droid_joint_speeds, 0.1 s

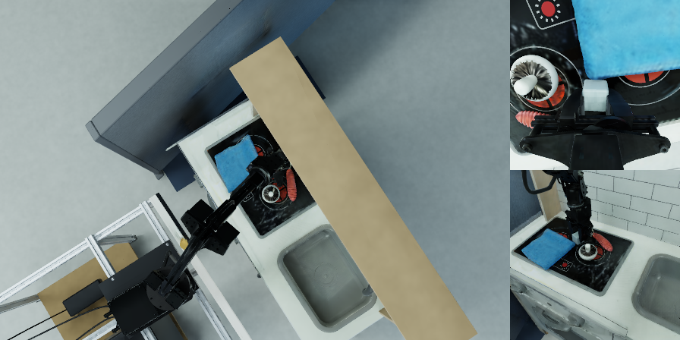R joints 19 37 4 3 47 32, 359 123 20, 1 0 -100, 25 97 0, 25. Camera 241 18 1403, 5 9 -99, 86 -51 0

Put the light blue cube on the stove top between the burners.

[0.00, -0.01, 0.00, 0.00, 0.01, 0.00, 0.28]
